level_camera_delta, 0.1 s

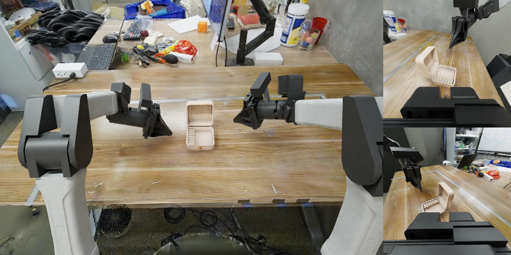R 134 527 538, -80 39 47, 51 1 86, 0. L -95 557 513, 91 40 14, 19 -9 -98, 0. Camera 620, -2 72 70, 100 3 0

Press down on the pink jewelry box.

R504495485499497500500 L493482508506500500500
